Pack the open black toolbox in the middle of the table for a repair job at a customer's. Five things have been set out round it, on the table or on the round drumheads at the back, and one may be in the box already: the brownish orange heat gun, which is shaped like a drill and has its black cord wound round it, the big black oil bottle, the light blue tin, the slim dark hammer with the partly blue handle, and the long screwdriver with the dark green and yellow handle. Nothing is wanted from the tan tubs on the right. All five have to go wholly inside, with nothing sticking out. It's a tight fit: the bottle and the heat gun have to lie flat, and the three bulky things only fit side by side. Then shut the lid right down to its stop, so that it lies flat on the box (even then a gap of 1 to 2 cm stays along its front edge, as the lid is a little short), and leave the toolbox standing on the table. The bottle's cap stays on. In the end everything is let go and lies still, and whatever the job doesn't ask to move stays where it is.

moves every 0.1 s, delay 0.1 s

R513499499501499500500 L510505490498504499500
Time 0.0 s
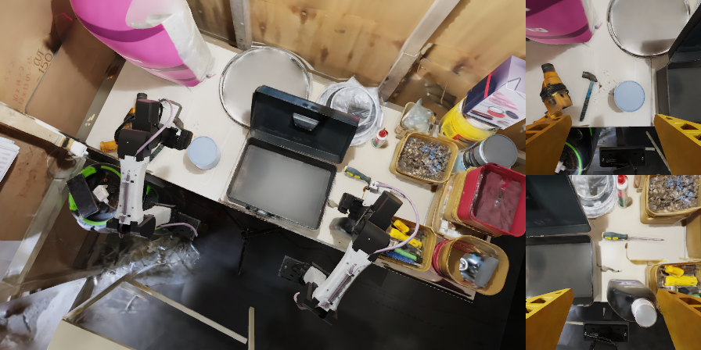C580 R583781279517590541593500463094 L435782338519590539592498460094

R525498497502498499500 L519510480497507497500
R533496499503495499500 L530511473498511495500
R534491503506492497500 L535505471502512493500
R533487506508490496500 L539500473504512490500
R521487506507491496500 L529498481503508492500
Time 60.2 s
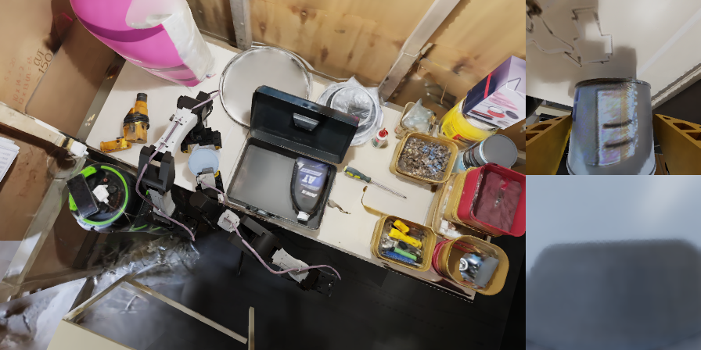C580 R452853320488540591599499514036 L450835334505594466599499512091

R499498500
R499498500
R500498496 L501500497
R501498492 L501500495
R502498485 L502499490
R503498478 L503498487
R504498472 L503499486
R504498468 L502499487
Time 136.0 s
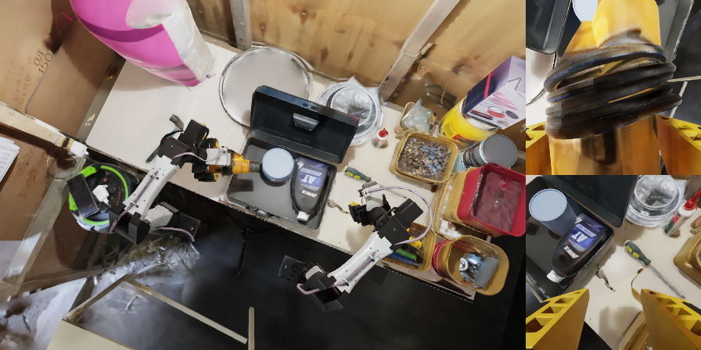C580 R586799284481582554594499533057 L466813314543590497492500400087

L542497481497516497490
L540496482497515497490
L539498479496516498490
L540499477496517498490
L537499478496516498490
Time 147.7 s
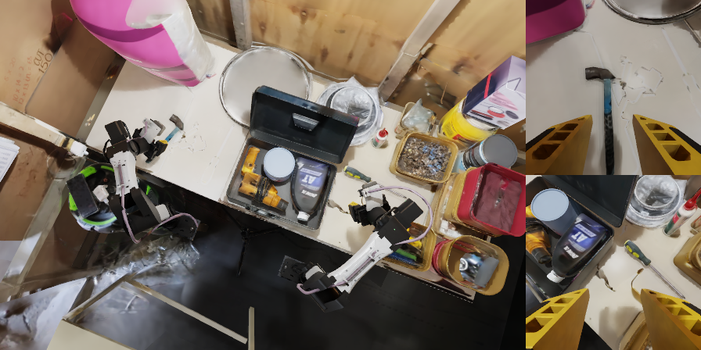C580 R586799284481582554594499533057 L410831345541578547574501433045

L492499502498497502500
L493502500497497501500
L495503498497498501500
L497502498
hold
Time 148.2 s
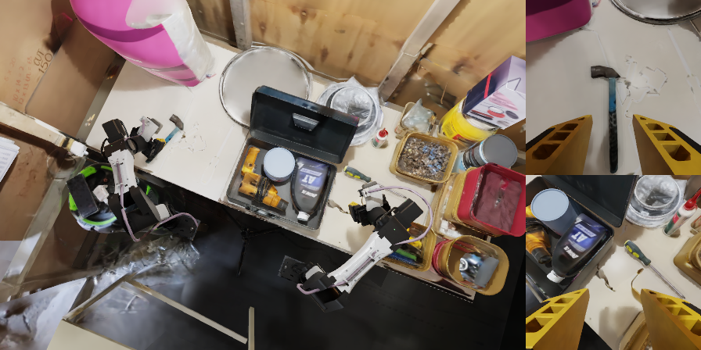C580 R586799284481582554594499533057 L408830346539579547576501435045

hold
hold
hold
hold
L507514499497500499500
L512528498494500497500
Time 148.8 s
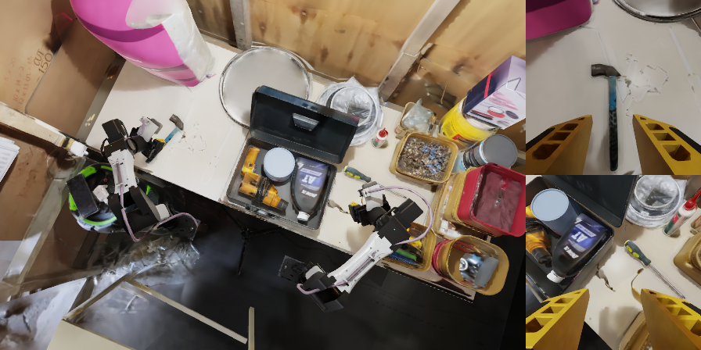C580 R586799284481582554594499533057 L408831346538580547577501436045

L513530496493500497500
L517540496492500497500
L517541502496500498500
L517542502495500498500
L516540497494500498500
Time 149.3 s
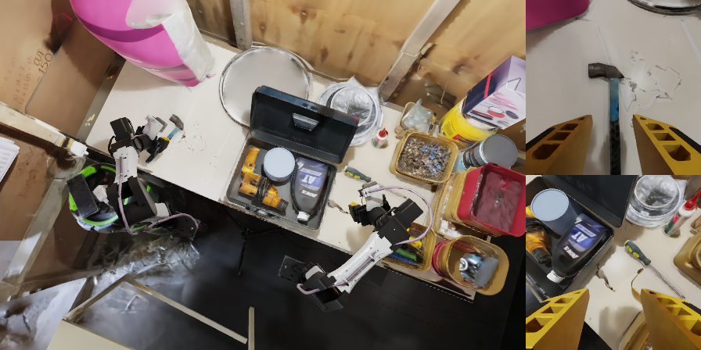C580 R586799284481582554594499533057 L410841350538580546577500436045

L513534498496500498500
L512529497496500499500
L512524494496500498500
L510519495498500499500
L508516497
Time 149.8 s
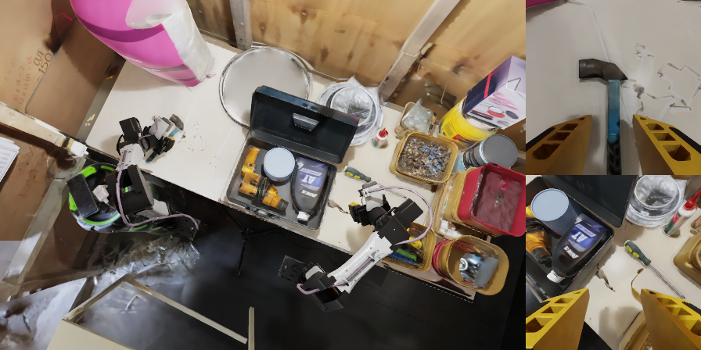C580 R586799284481582554594499533057 L412849353538581545578499437045

L508515498499501500500
L509515498499501500500
L509515498500501500500
L509516497500501500500
L509515494
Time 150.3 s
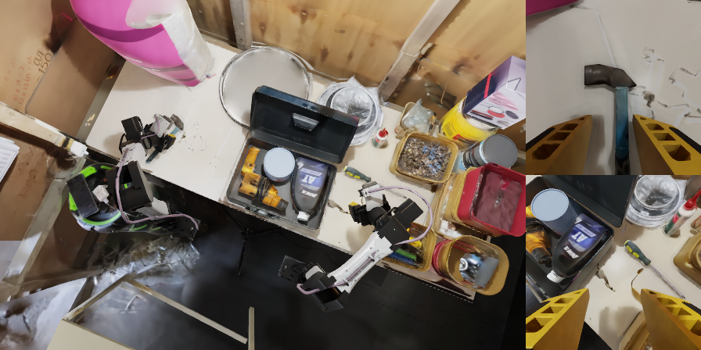C580 R586799284481582554594499533057 L412851357537579549578503438045

L509513491497501499500
L508511490497502499500
L508511490497502499500
L508511491498502499500
L508510491
L507508492
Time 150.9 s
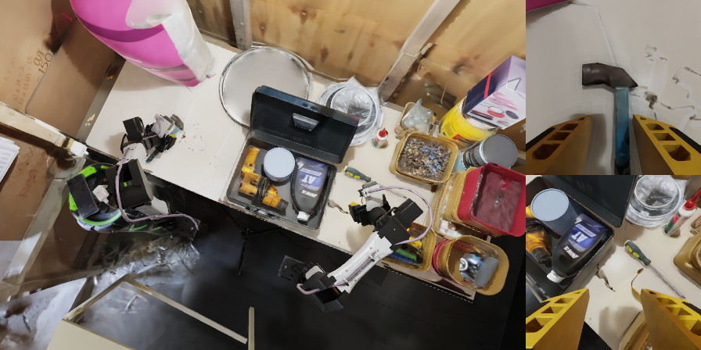C580 R586799284481582554594499533057 L413854356537579549578502438045

L505504495
L502501499
hold
hold
hold
L501500500500500500460
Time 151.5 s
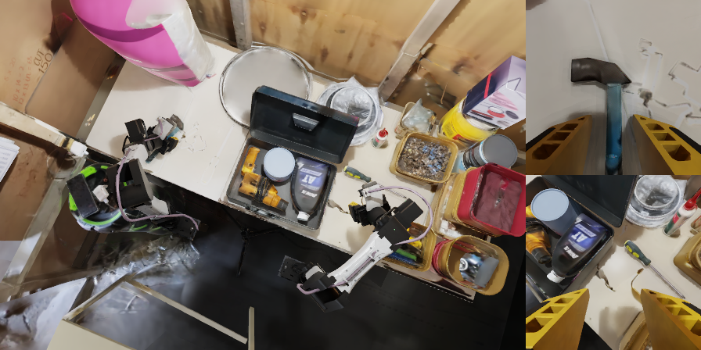C580 R586799284481582554594499533057 L414855355538580547578501437045

L501500500500500500460
L501500500500500500480
L500500499500500500486
L500500500500500500485
L500500500500500500486
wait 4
R503503504499497499500 L499486504502500501490
R506506509499494498500 L498471508505500502490
R507507510499492497500 L497465511506500502490
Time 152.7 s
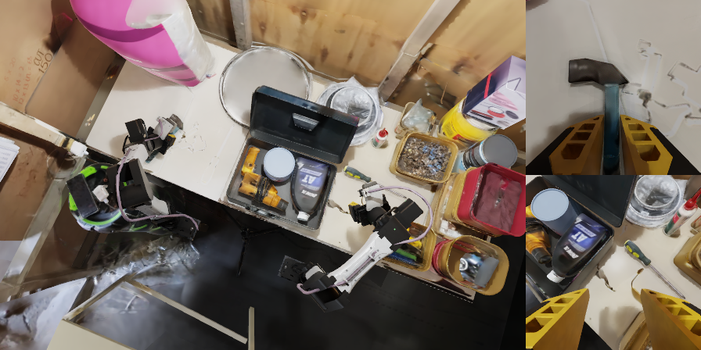C580 R587800285481582554594500534057 L414855354538580547577500437016

R511509515499488495500 L502453511508501503490
R514509520499484493500 L506442512510501503490
R514510520499484492500 L508440512510502503490
R512512518499484492500 L515445509510503502490
R512510516499484492500 L522454502508503501490
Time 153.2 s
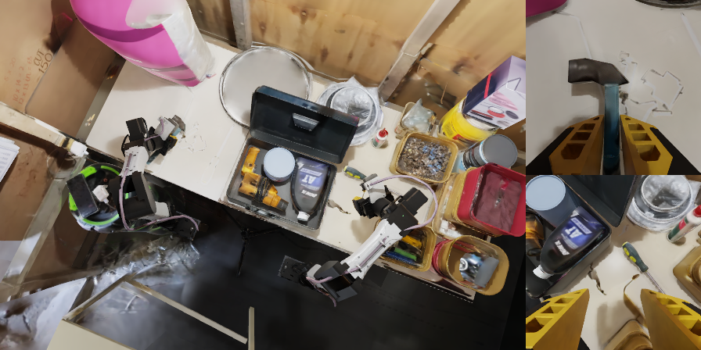C580 R590805291476584549589498546057 L419845351539581544575499434016

R513510518499483492500 L529458495506504500490
R510509514499486493500 L522464497506503500490
R510510514499486493500 L523468495505502500490
R511509515499485493500 L526470492504502500490
R513512518498484493500 L532469487504503499490
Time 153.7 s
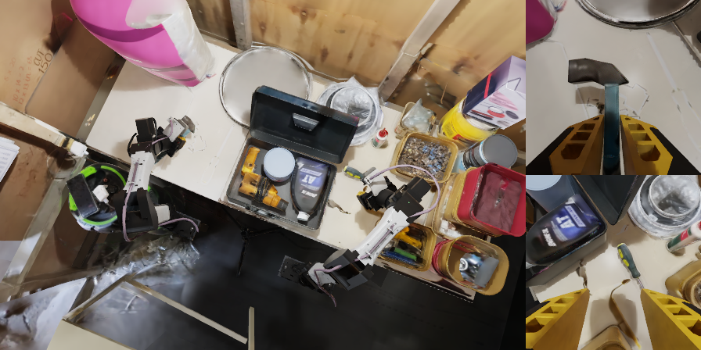C580 R594809297474586544579493560057 L430837346543580542570500428016

R510511514498487494500 L523472491504502499490
R510511514498486494500 L523475489503501499490
R511511515498486493500 L526476487502501500490
R513513519499484493500 L532472484503503499490
R509513514498487494500 L523475489503501499490
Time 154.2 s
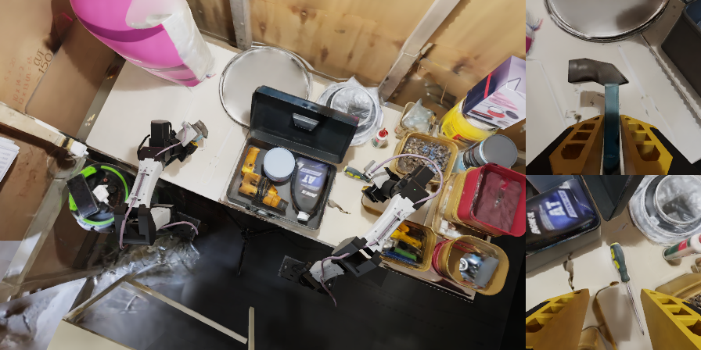C580 R598813304472588538569491572057 L443831339546581537563499423016

R509513513498486494500 L522476491503500499490
R509512513498486494500 L526475490503500499490
R511514516498484494500 L532471487503502499490
R509513512497487495500 L523471493504500498490
R506511508497489496500 L524469496505499498490
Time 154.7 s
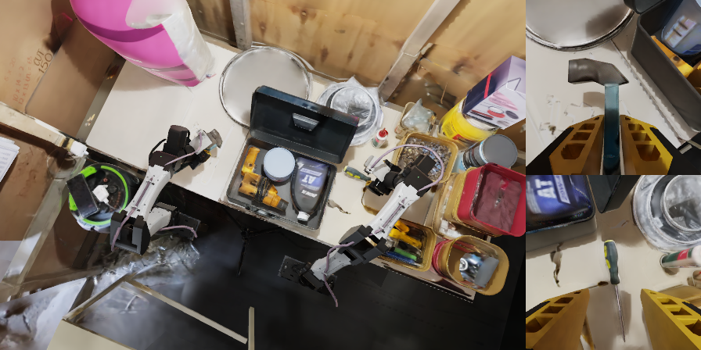C580 R602817309471590531556490582057 L455828330549582530557496418016

R503509505497490497500 L528465497507500498490
R503508504497490497500 L536462494507502497490
R502509504497492498500 L526464500507499497490
R502508503498494498500 L526465500506499496490
R501505502499496498500 L529467498506499497490
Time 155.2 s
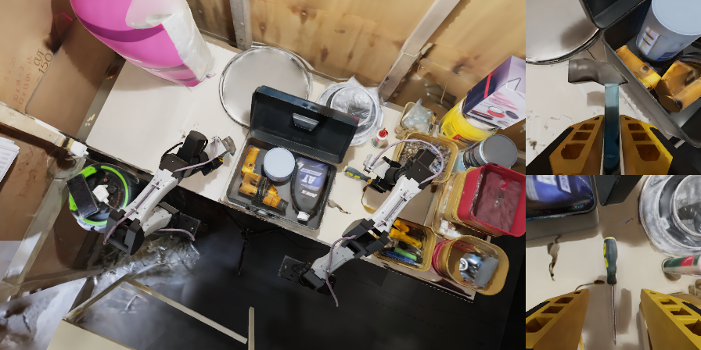C580 R603819311469592526549492587057 L467825324550583525551496414016

R501504501499497498500 L537467495505501497490
R501504501499497499500 L528471500504499497490
R501504501499497499500 L528474502504499497490
R501503501 L532475500504499497490
R500503501 L541473497504501497490
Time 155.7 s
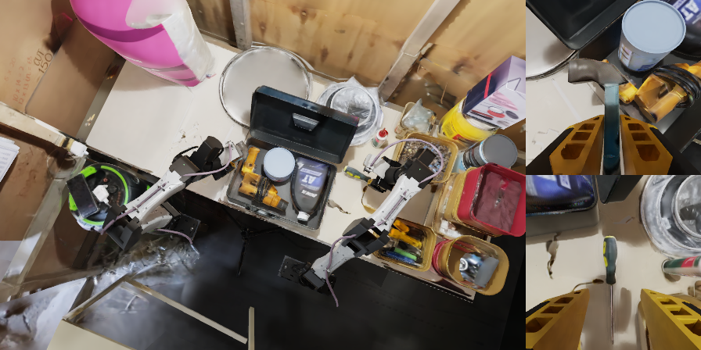C580 R603820311470592525547491588057 L479822318551583522545496411016

L531472502505500496490
L532472504506499495490
L537472503506500495490
L546472500505501495490
L535472504505500494490
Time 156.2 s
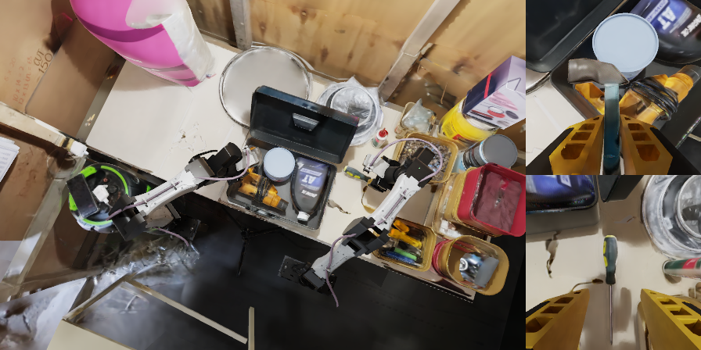C580 R603820311470592524545492589057 L492821313551584517538496408016

L535473505505499494490
L539473504506500494490
L548473501505502493490
L538474503505501493490
L538473504505500493490
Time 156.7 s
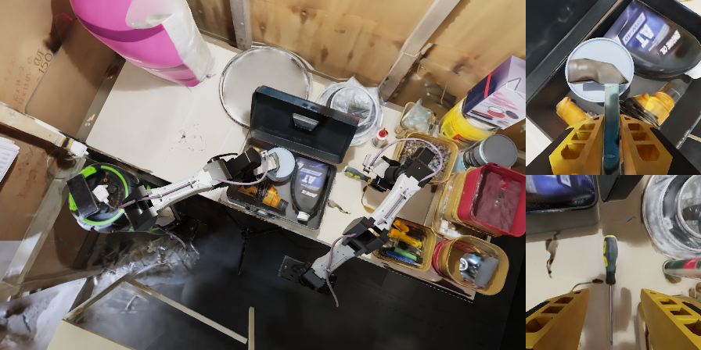C580 R603820311470592524545492589057 L506820309553584514532496405016

L542473502505501493490
L549473500505502493490
L539474502505501493490
L539473503505501492490
L543472503505501492490
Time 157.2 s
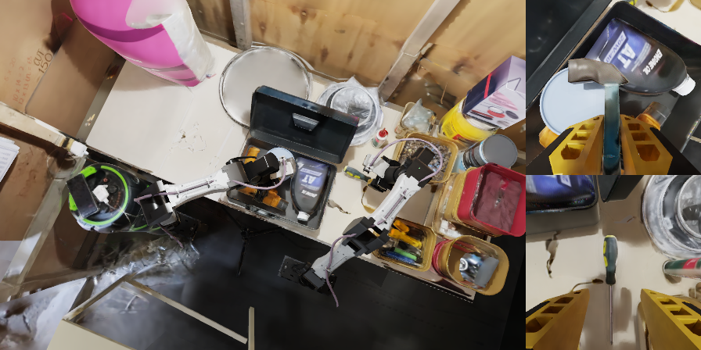C580 R603820311470592524545492589057 L520820305554583510526495404016

L550471501504502492490
L541473501504501493490
L538476500503501494490
L535477500503502495490
L536478499503502495490
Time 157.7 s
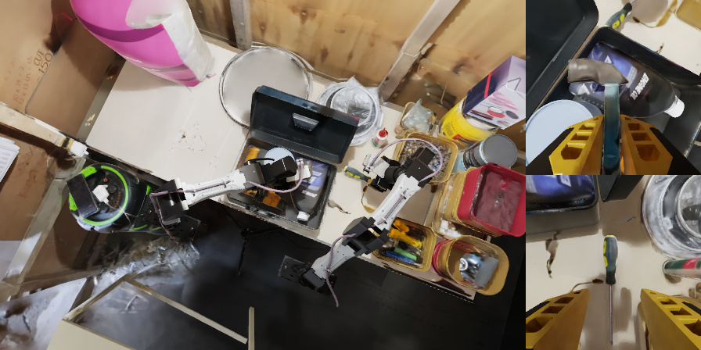C580 R603820311470592524545492589057 L535820303556582508520495402016

L531478499503502495490
L526477501503501495490
L521479503503500495490
L518481504503499495490
L515484504503499495490
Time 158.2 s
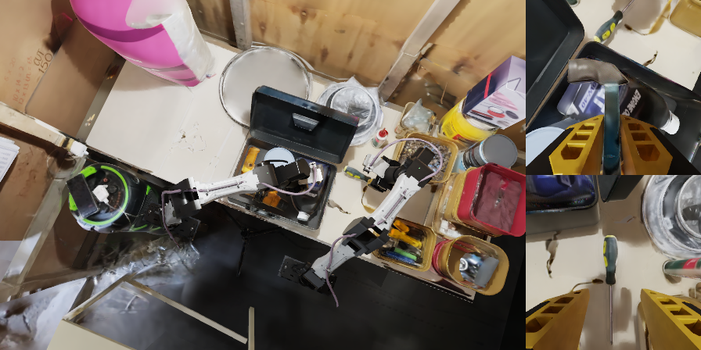C580 R603820311470592524545492589057 L543821300556583505517495401016

L514484504503499495490
L515483505503499494490
L516481505503499493490
L518480505503499493490
L516478505503499493490
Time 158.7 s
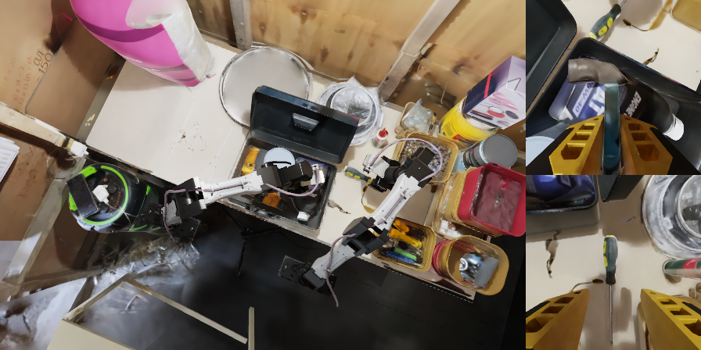C580 R603820311470592524545492589057 L545825299555584504516495401016

L514476506503499493490
L512474506504499493490
L512473506504499493490
L512473506503499493490
L512473507503499493490
L509478506503499494490
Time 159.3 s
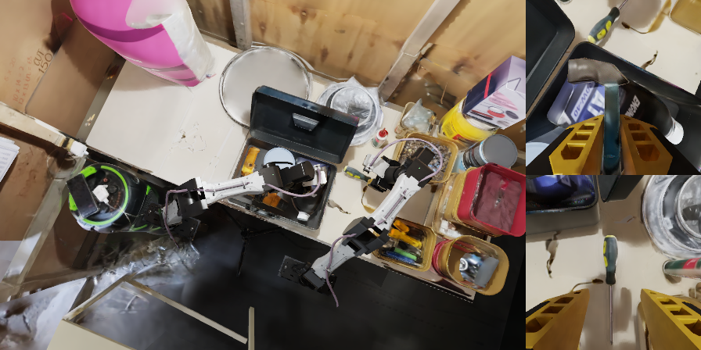C580 R603820311470592524545492589057 L547823299556582505515495401016

L504487504502499496490
L501494503
L500495502
L499495502
L499495502
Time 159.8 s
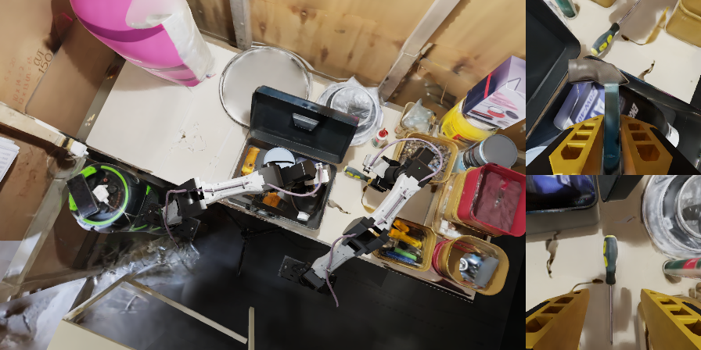C580 R603820311470592524545492589057 L549820300559580506515496401016

L499495502
L499496501
L499496500
L499496500
L499496500
L499496500
L499497499
L499497499
L499497500
L499497500
L499498500
hold
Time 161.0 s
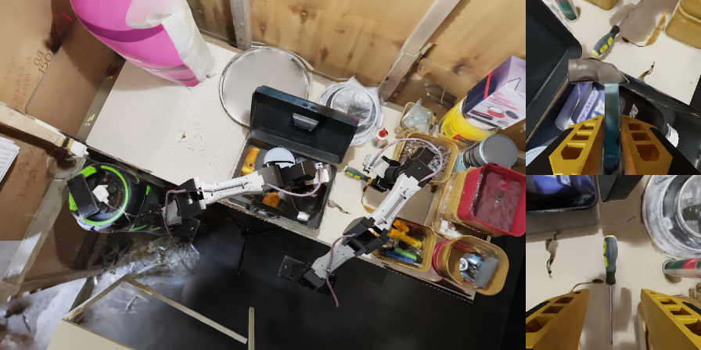C580 R603820311470592524545492589057 L549819300560580506515496401016

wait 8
L496514498500500503490
L493524498499500505490
L492527498499499506490
L495528499500499504490
L500526500
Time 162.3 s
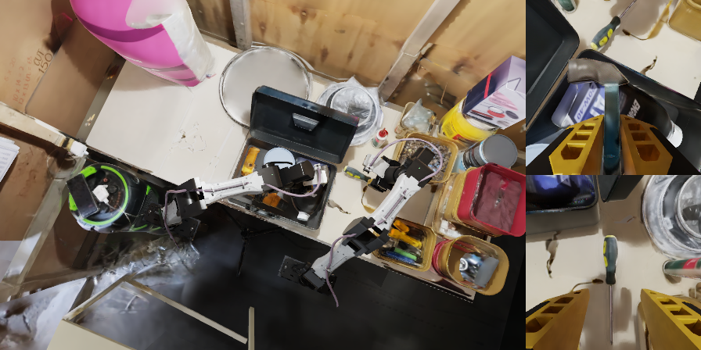C580 R603820311470592524545492589057 L548823300558581506516496401016

L500527500
L499524499
L500525499499500502490
L500527498
L500528498499500503490
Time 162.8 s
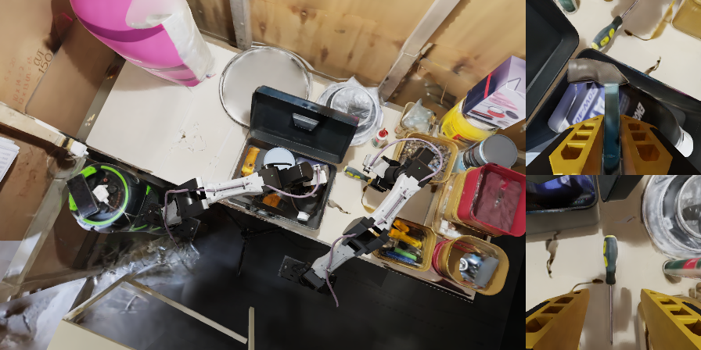C580 R603820311470592524545492589057 L548826301560579508516497401016

L500527498
L501528498499500502490
L500529498499500503490
L499528497499500504490
L500524498499500504490
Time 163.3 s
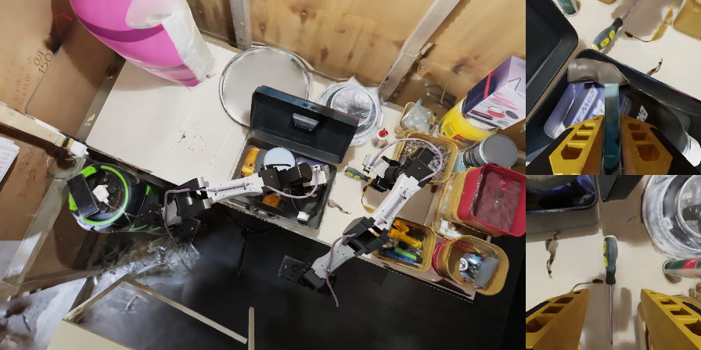C580 R603820311470592524545492589057 L549828301563577508516498401016

L500522498499500504490
L499523498499500505490
L499523498499500505514
L499523498499500505514
L499523498498500505511
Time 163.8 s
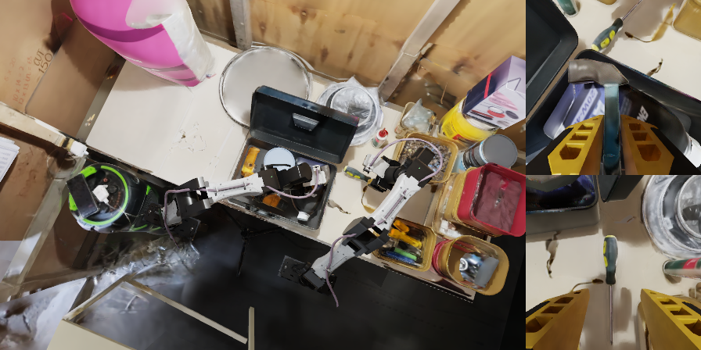C580 R603820311470592524545492589057 L550828301563577508516498401022

L499523498498500505500
L499523497499500504500
L499522498499500504500
L498520498499500504500
L496515499499500504500
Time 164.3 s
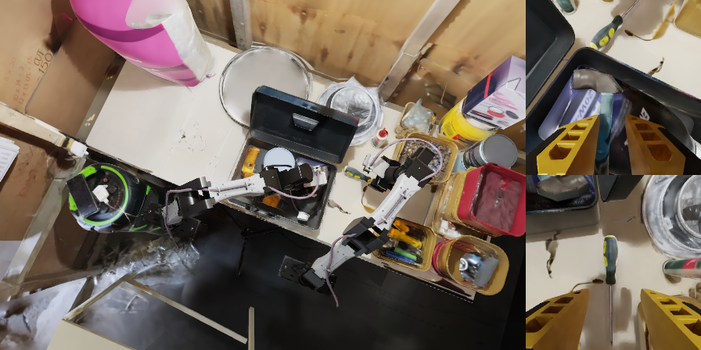C580 R603820311470592524545492589057 L550831301562578508516498401028

L497509499
L497504499
L498504499
L498504499
L498504499
L498503499
L498503499
L498503499
L498503500
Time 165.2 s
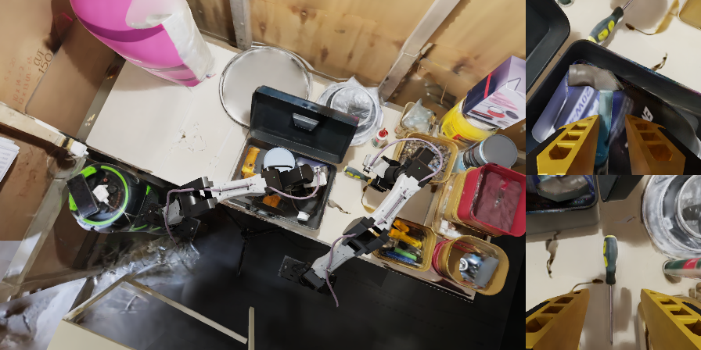C580 R603820311470592524545492589057 L550833301561579508516498401028

L498503500
L498502500
L498503500
L499502500
L499502500
L499502500
L499502500
L499502500
L499502500
L499502500
hold
R493511496496500503500 L503487501500500498500
R485522492493500505500 L508473503501500495500
R485523492493500505500 L509471504501500494500
R484530497494499505500 L502461505501500496500
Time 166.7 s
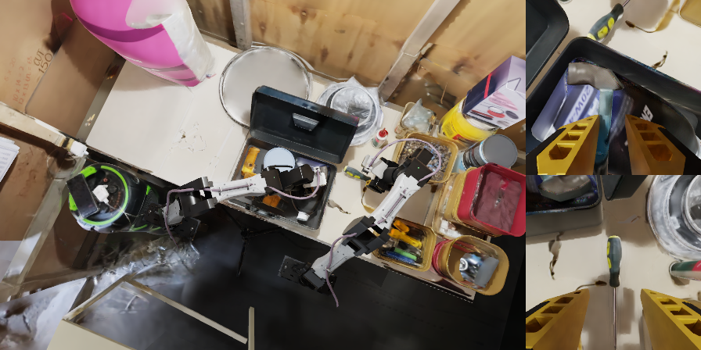C580 R601824310467592520546497589057 L549833300560580508516498401028

R486533502496500503500 L494450506500500498500
R487531501496500503500 L497448506501500496500
R488527499496500503500 L492444514503500489500
R491524500497500502500 L486440521504500484500
R491526500497500502500 L475438524505500483500
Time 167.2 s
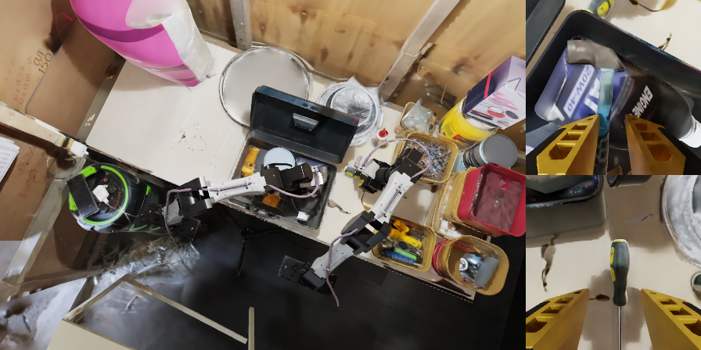C580 R598834311465592518545500589057 L542832300550586506517496402028

R490523499497500502500 L484441520505502483500
R490521499497500502500 L484445518505503483500
R491520499497500502500 L481449518505504482500
R492521499 L474449521506503482500
R492519498497500502500 L485449517506503483500
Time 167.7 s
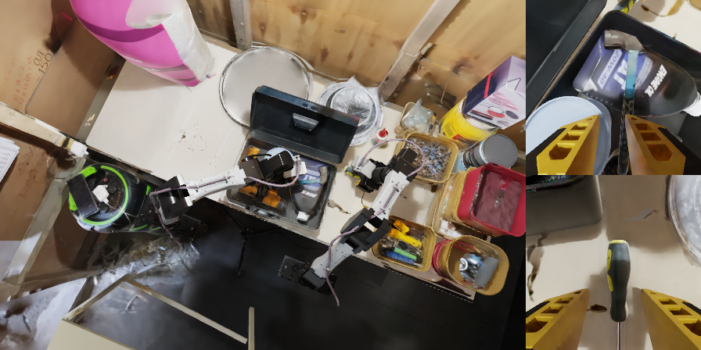C580 R596840312465592517545500589057 L529826308556582508520496402028

R493519499499500501500 L486447516507504482540
R495519502500500500500 L483448517507504482540
R495520503500500500500 L475448522507503482540
R494515501 L486449517508504483527
R493513497 L486449516508505482515
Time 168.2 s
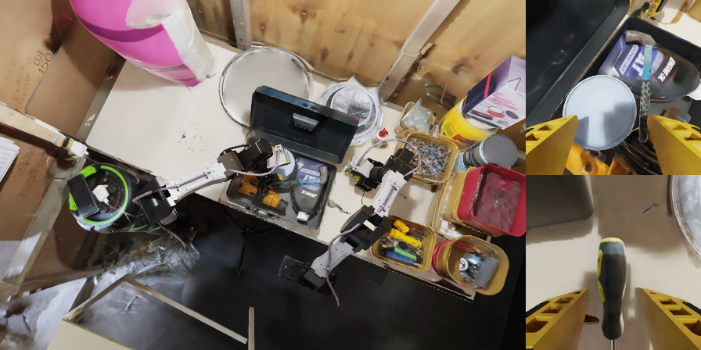C580 R597845315466592520545497589057 L518820316563577510522495403085

R493510496 L482451517508505483500
R494508497 L473450522509504482500
R494508497 L483451516509504483500
R494508496 L484452515510505483500
R495507497 L482454518510506484500
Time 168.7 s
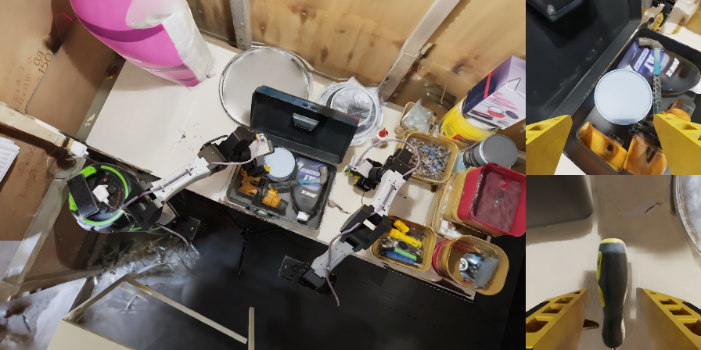C580 R596846314466592519545498589057 L508815324570571512523494403093

R497504498 L474454525510504483500
L483455517510505485500
L485455516511506484500
L484455520512506484500
L477455528512505483500
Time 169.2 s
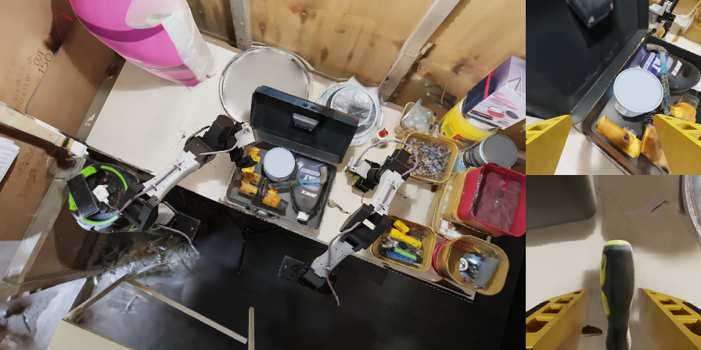C580 R595848314465592518545500589057 L498811333576564514523493403093

L485457519512505485500
L488458520512506486500
L488460524512506486500
L483460534512505486500
L491462527512505488500
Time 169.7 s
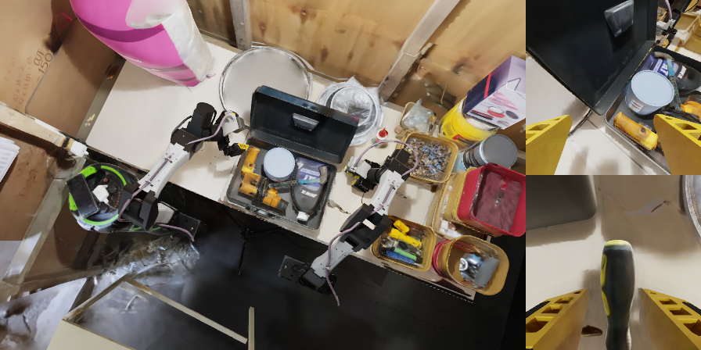C580 R595848314465592518545500589057 L488808343581556516525492403093

L496459530513506487500
L497458532514506487500
L495459536514505487500
L496461531514504489500
L499460523514505490500
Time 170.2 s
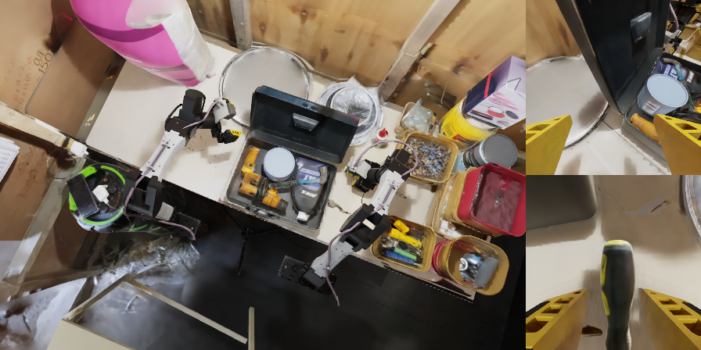C580 R595848314465592518545500589057 L484808354585550516524490404093

L501459521515505490500
L502459521515504491500
L502460520514504492500
L501461518514503492500
L501461517515503492500
